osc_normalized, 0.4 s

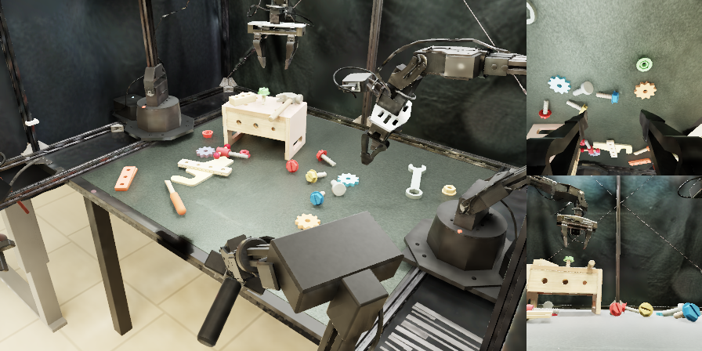R -3 -248 166, -5 36 -93, -98 -20 -3, 57. L 177 158 233, -2 -4 -100, -38 92 -3, 56. Camera -792 -642 604, 65 57 -50, 65 -76 -1

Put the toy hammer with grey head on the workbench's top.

done
